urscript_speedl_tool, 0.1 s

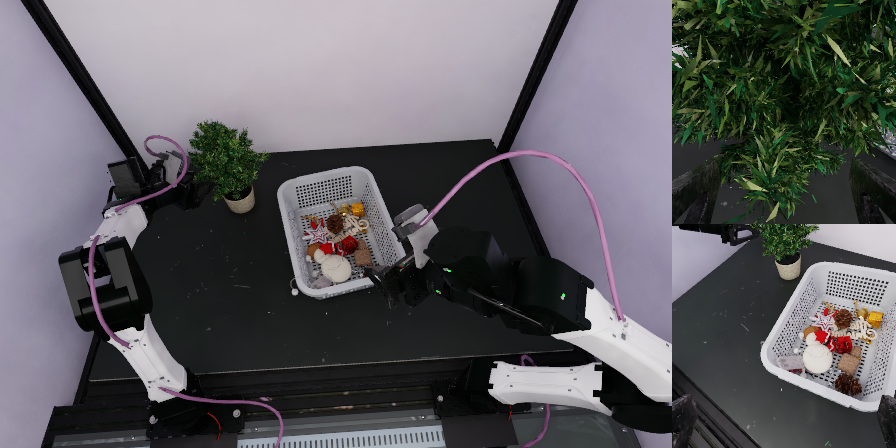R 75 562 320, -59 54 60, 76 12 63, 91. L -362 741 652, 56 40 73, 81 -8 -58, 66. Camera 927, -2 82 57, 100 3 0

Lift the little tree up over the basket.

speedl(in_tool([0.000, 0.000, 0.000, 0.00, 0.00, 0.00]), a=5) # right
rq_move(0) # right
speedl(in_tool([0.002, -0.003, 0.004, 0.02, 0.01, -0.01]), a=5) # left
rq_move(72) # left
